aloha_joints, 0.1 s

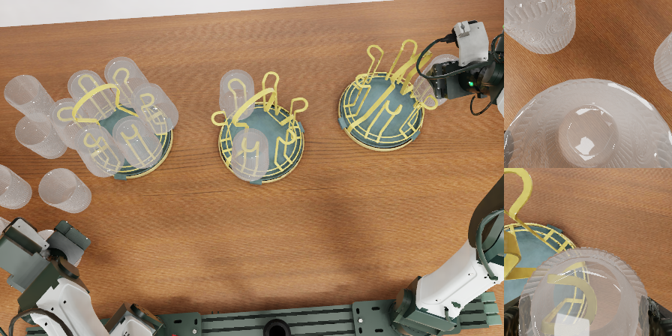R joints -22 108 84 -33 -18 -27, 460 -377 158, 60 9 -80, 18 -98 2, 68. L joints 49 57 22 -21 0 1, 164 436 75, 38 43 -82, 75 -66 0, 93. Camera 15 32 903, 34 0 -94, -6 -100 -2
[0.850, 0.993, 0.390, -0.361, -0.005, 0.010, 0.99, -0.384, 1.888, 1.467, -0.583, -0.315, -0.478, 0.73]

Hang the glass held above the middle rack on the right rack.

[0.855, 0.990, 0.389, -0.359, 0.007, 0.016, 0.55, -0.379, 1.897, 1.476, -0.590, -0.304, -0.480, 1.00]
